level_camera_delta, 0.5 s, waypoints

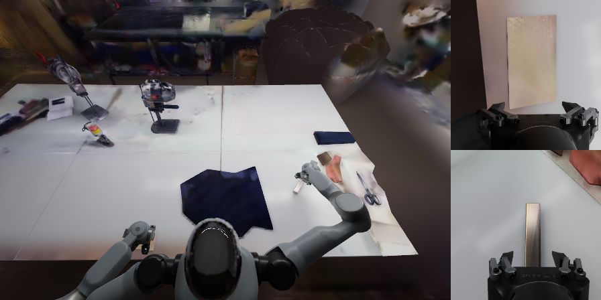R 543 1138 647, 22 93 31, 80 0 -60, 69. L -432 1166 264, -17 98 12, 10 -10 99, 101. Camera 1207, 0 77 63, 100 0 0

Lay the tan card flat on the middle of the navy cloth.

R510542512500501500501 L489539505493500501501
